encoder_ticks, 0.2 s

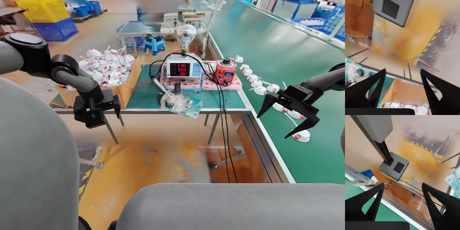R joints -19 108 -21 -123 40 -32 -83, 342 -246 227, -32 56 -76, 86 51 1, 89. L joints -65 85 -62 -112 -20 -48 -67, 387 292 205, 0 -1 -100, -39 92 -1, 82. Torso joints 600. Base. Camera 64 59 556, 70 0 -72, 0 -100 0
1830,3276,1813,644,2499,1689,1101,89,1308,3014,1344,778,1815,1496,1283,82,600,0,0,2048

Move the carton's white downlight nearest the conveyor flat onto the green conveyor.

1830,3276,1813,644,2499,1689,1101,89,1308,3014,1344,778,1815,1496,1283,82,600,10,3,2048
